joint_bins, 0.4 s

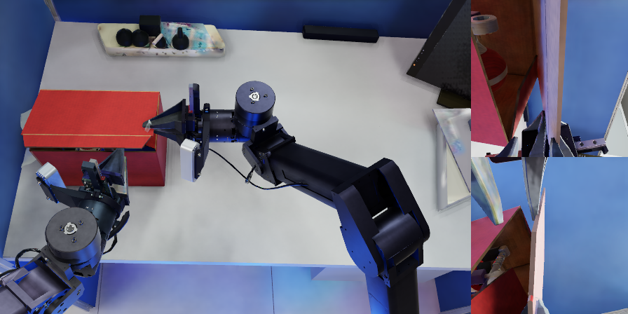R joints 33 126 78 46 -59 -74, 382 108 196, -2 100 0, 31 0 95, 3. L joints -40 62 24 28 -28 -96, 317 152 201, 97 -19 -17, 17 1 99, 22. Camera 6 4 868, 43 -5 -90, -1 -100 5

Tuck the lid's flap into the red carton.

128 127 127 127 128 126 0 133 134 130 144 132 136 84
